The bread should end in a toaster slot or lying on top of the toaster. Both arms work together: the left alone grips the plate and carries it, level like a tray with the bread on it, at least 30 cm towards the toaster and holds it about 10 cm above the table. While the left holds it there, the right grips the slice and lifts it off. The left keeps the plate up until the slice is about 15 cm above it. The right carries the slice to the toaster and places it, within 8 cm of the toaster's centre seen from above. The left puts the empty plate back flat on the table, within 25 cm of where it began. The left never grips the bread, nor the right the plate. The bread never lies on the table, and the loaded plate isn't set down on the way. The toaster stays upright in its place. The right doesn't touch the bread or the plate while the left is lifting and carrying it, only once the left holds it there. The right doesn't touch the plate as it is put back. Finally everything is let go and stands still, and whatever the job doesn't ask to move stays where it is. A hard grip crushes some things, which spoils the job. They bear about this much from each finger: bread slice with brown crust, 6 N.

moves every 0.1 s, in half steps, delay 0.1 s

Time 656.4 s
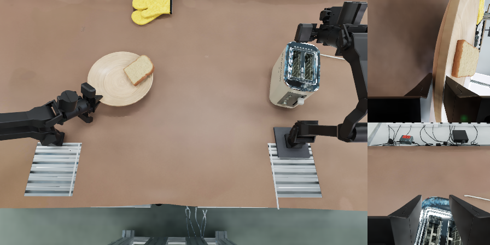C569 R621658409501562579600503496035 L411723366555552566529414543006

L506490506
L506490506504500496494
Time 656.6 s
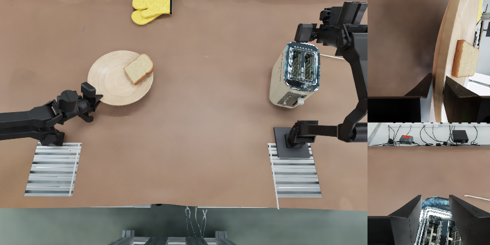C569 R621658409501562579600503496035 L411722366555551566528414542006

L508490506504500496494
L508492506504500496494
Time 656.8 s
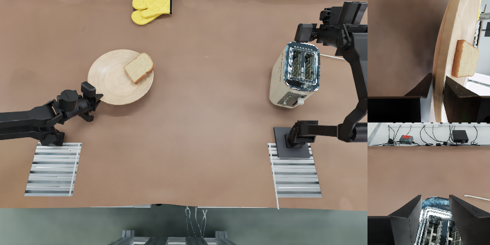C569 R621658409501562579600503496035 L412721367555549567527413542006

L506490508
L506490506504500496494
